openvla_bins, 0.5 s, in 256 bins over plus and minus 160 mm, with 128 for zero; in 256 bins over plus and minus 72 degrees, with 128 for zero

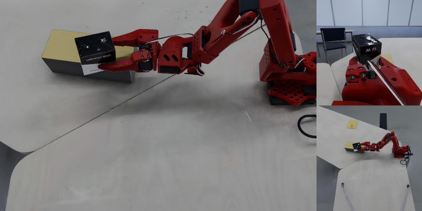R -90 -92 506, -100 -5 4, 7 -93 37, 36. Camera 527, -5 -38 -92

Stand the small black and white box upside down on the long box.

125 113 128 94 125 136 68
